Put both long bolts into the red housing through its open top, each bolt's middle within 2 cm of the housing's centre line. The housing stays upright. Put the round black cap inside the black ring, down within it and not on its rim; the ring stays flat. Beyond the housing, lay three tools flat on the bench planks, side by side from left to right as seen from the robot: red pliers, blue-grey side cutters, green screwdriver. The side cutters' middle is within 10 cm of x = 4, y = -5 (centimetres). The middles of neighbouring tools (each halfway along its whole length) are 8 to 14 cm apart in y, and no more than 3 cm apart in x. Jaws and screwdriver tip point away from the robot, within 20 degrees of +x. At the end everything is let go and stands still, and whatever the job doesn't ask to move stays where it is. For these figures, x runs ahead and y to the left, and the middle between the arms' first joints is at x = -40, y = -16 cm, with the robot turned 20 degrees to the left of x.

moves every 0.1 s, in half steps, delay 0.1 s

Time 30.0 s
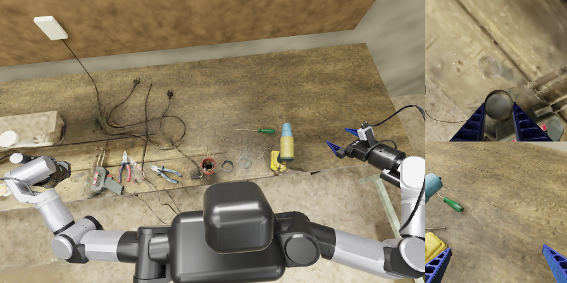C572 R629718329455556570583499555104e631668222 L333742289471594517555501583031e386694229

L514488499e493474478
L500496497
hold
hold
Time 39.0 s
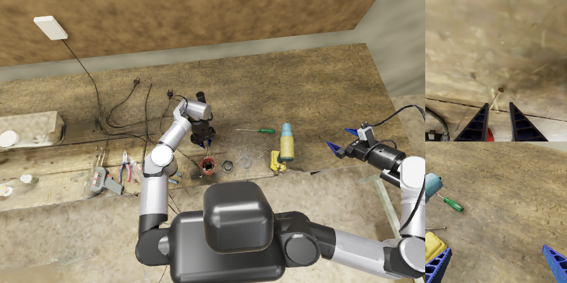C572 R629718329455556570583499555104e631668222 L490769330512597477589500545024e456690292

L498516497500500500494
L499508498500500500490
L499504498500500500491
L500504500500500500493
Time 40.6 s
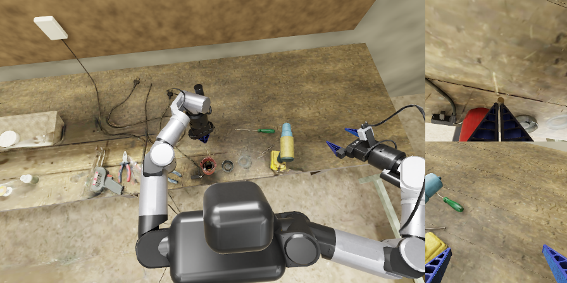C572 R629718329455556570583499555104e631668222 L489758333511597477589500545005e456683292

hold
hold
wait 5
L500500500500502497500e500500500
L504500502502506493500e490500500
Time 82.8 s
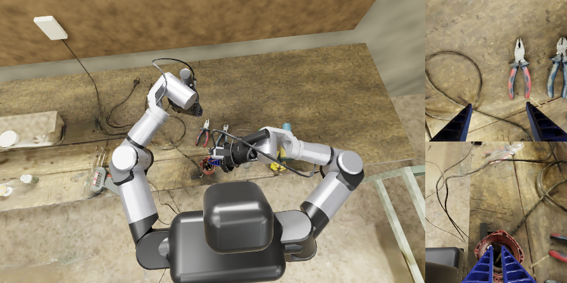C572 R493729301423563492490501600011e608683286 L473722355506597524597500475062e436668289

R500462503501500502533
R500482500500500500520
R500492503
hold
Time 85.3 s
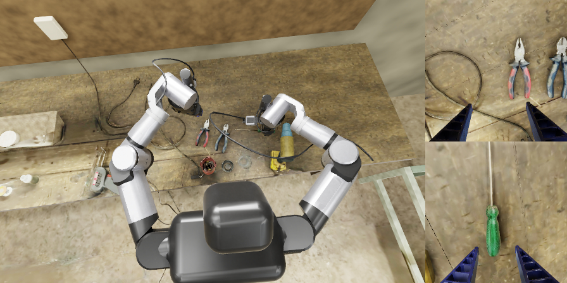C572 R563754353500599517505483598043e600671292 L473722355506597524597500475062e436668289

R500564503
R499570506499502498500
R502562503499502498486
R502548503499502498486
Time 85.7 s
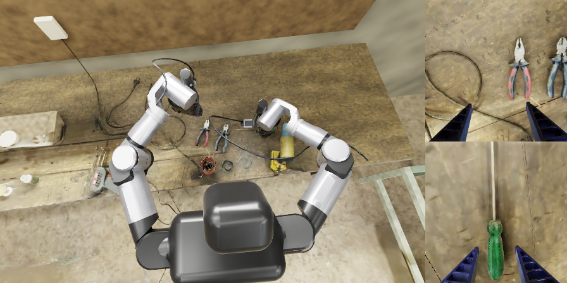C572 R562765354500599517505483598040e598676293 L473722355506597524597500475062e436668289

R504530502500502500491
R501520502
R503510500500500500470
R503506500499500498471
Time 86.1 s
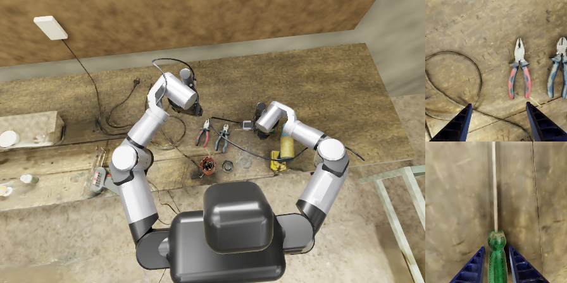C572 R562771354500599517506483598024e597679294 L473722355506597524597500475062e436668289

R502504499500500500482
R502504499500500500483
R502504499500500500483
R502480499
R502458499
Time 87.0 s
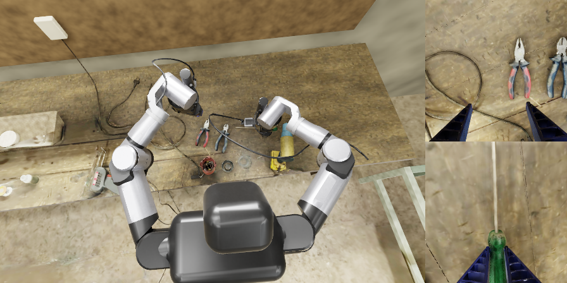C572 R563760354501599516506484598018e598674293 L473722355506597524597500475062e436668289

R497482502
R498488504
R498494501
R498494501
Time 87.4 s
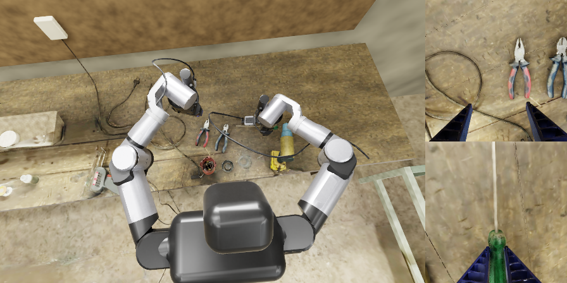C572 R563757354501599516506484598018e598672293 L473722355506597524597500475062e436668289

R500494503
R498494504
R498496501
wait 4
R494502495500512500490
R487502490498524501490
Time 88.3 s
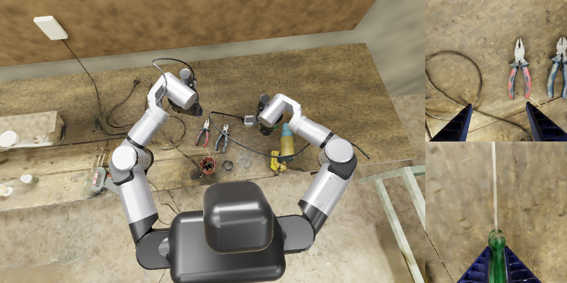C572 R563756354501599517508483598018e598672293 L473722355506597524597500475062e436668289

R480504483497530502490
R478504481498536504490
R477504480498536504490
R476504478497536502490
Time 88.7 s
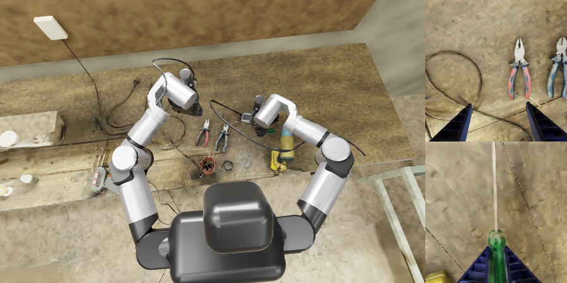C572 R559757351502599515532485594018e596672294 L473722355506597524597500475062e436668289

R476504478497536502490
R477504480497536502490
R479506478497538502490
R477506480498538504490
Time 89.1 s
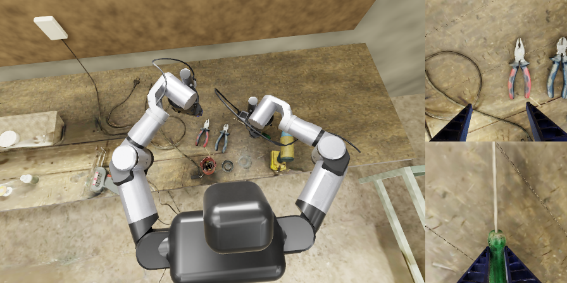C572 R554757346504599512557488581018e593673296 L473722355506597524597500475062e436668289

R477504480498536504490
R477502480497536502490
R474502479497536502490
R476504481498538504490
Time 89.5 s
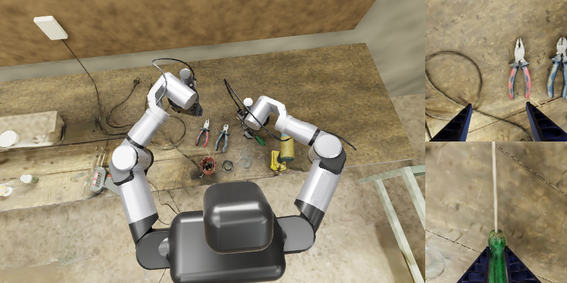C572 R550758342505599509578491562018e590673297 L473722355506597524597500475062e436668289

R477504480498538504490
R476504478496536505490
R476504478495536504490
R477504480497536502490
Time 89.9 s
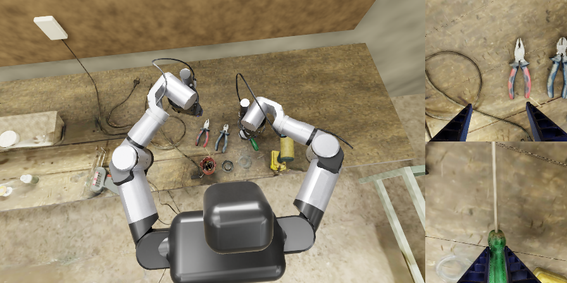C572 R545758338504600506592494538018e589674298 L473722355506597524597500475062e436668289

R477506480498538504490
R474504479498538504490
R476506478496536505490
R475506476495536504490
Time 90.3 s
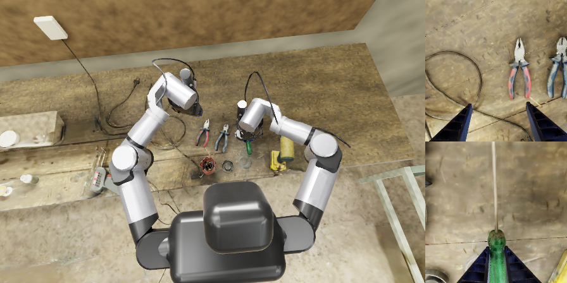C572 R541759334503600504599497510018e588674298 L473722355506597524597500475062e436668289

R478506477497538502490
R476506478498536504490
R478524481498530504490
R485540484497526502490
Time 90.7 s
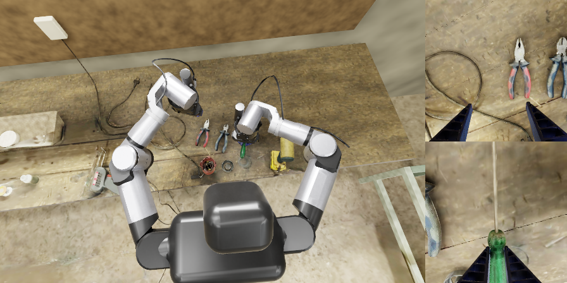C572 R536760330501600502599500483018e587675298 L473722355506597524597500475062e436668289

R493550488497514500490
R501550494
R503540498
R503530498
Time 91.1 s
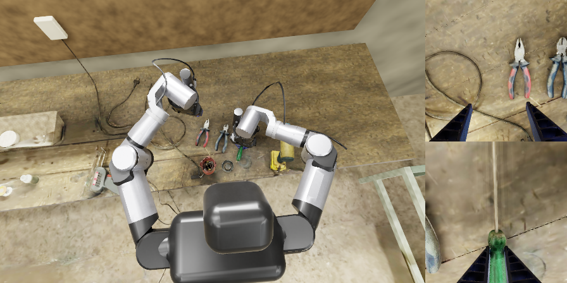C572 R534768328500600501597500474018e587679299 L473722355506597524597500475062e436668289

R502518499500500500515
R502510499500500500515
R502504499500498500512
R503504498
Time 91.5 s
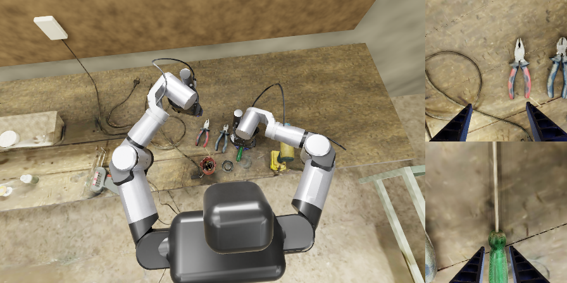C572 R534770328500600501597501474031e586680299 L473722355506597524597500475062e436668289

R503504498
R503504500
hold
R500478500
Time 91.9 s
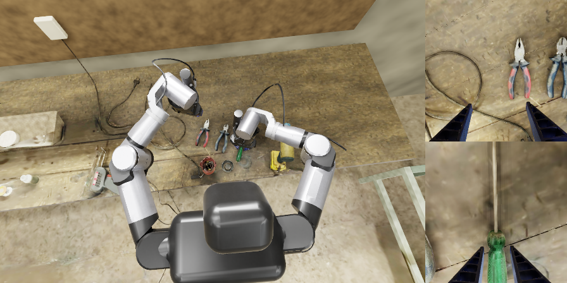C572 R534771328500600501597500475031e587680299 L473722355506597524597500475062e436668289

R499454498
R497436502
R497432502
R497446502500500500518
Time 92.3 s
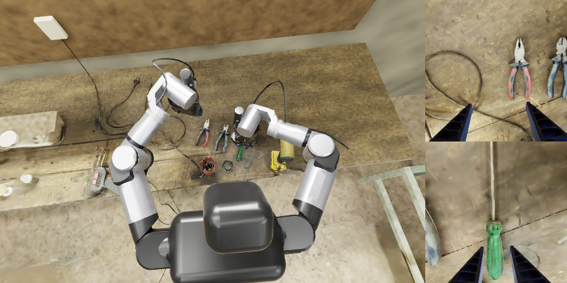C572 R535762328500600500597500475031e587677298 L473722355506597524597500475062e436668289

R495462504501500502518
R496482501501500502511
R498492501
R497496500
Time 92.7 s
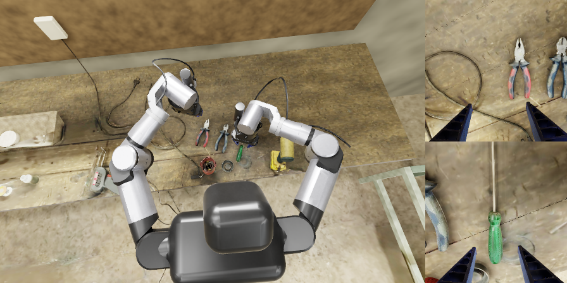C572 R535756328500600501597500475049e588673298 L473722355506597524597500475062e436668289

R498496501
hold
R497496500
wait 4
R507454482498502501500e517482492
R528372447e548448471
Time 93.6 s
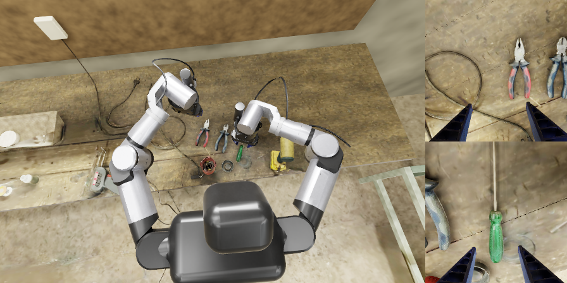C572 R535755327500600500597500474049e589672297 L473722355506597524597500475062e436668289

R537352442503498500500e557438462
R518420471504496499500e529466478
R503486490
hold
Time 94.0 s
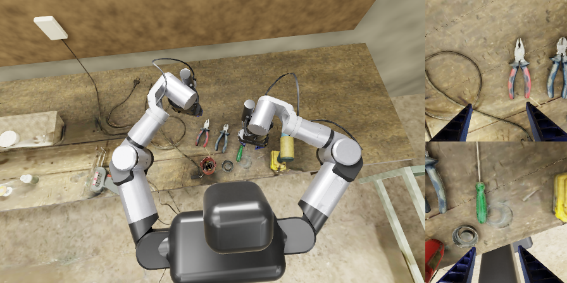C572 R540734319500600501597500474049e596664293 L473722355506597524597500475062e436668289

hold
hold
hold
hold
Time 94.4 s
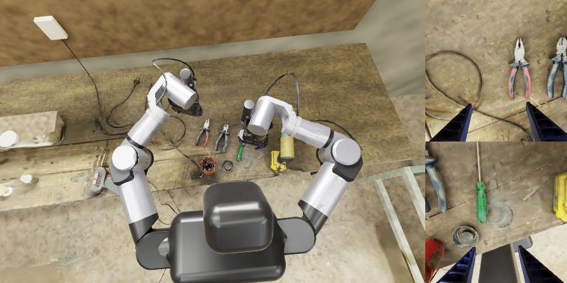C572 R540734319500600500597500474049e596664293 L473722355506597524597500475062e436668289

hold
hold
hold
hold
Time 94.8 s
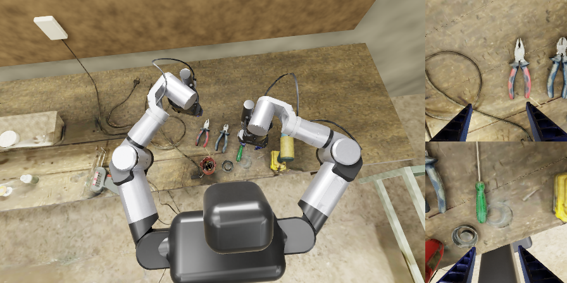C572 R540735319500600500597500475049e596664293 L473722355506597524597500475062e436668289

hold
hold
hold
hold
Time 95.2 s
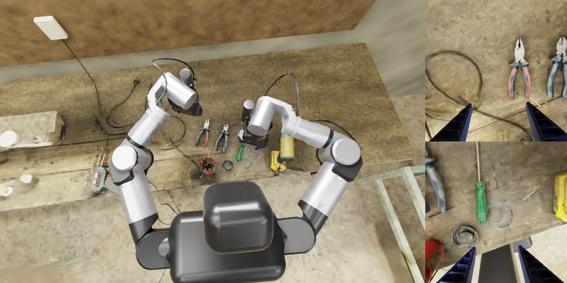C572 R540735319500600500597500475049e596664293 L473722355506597524597500475062e436668289

done
